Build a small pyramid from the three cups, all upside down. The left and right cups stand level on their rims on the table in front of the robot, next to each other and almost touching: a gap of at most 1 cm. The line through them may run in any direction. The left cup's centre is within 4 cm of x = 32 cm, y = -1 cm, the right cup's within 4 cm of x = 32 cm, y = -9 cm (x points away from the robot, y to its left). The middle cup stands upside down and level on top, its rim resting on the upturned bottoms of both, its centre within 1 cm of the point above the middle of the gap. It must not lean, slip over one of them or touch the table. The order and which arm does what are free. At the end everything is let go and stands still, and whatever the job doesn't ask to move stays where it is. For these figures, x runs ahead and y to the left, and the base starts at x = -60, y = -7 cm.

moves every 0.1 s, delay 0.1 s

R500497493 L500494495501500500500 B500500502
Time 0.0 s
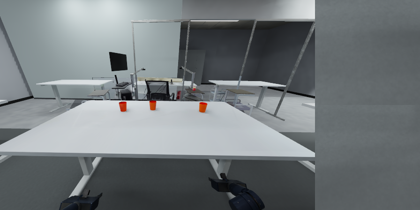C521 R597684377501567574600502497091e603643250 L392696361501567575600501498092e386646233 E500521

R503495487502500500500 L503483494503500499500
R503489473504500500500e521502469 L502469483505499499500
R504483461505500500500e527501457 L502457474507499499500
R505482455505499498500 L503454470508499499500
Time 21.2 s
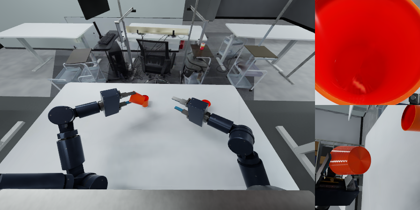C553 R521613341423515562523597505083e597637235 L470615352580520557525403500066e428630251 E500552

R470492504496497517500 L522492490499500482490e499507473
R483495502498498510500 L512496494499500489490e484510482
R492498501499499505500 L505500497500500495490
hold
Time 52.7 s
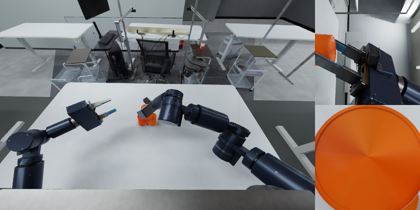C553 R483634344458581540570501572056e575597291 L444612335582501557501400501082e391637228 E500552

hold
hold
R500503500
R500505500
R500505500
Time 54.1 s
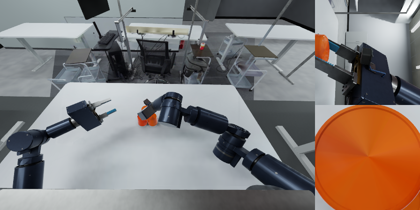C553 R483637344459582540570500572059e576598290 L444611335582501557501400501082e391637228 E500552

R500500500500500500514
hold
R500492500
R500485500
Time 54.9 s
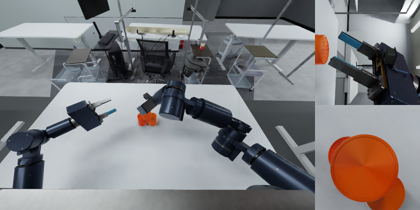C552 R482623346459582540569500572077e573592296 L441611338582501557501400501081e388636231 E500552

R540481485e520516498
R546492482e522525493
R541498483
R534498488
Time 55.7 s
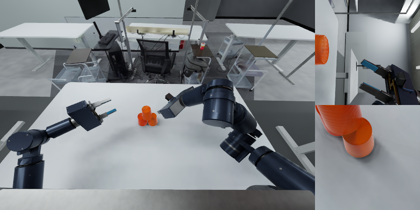C552 R508614336459582540570500572077e587600295 L441611338582501557501400501081e388636231 E500552

hold
hold
hold
hold
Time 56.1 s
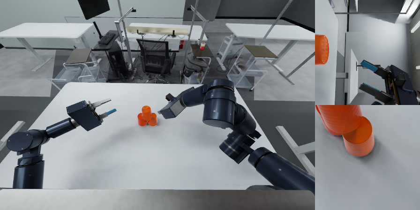C552 R508615336459582540570500572077e586601295 L441611338582501557501400501081e388636231 E500552

hold
hold
hold
hold
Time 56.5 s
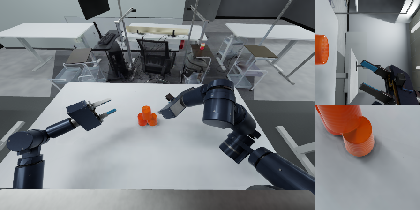C552 R508615336459582540570500572077e586601295 L441611338582501557501400501081e388636231 E500552

hold
hold
hold
hold
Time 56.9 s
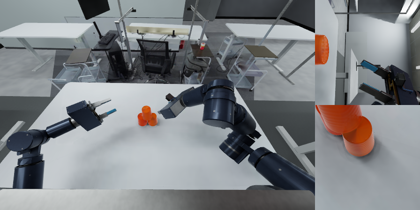C552 R508615336459582540570500572077e586601295 L441611338582501557501400501081e388636231 E500552

hold
hold
hold
hold
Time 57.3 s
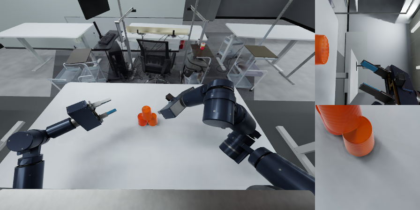C552 R508615336459582540570500572077e586601295 L441611338582501557501400501081e388636231 E500552

done
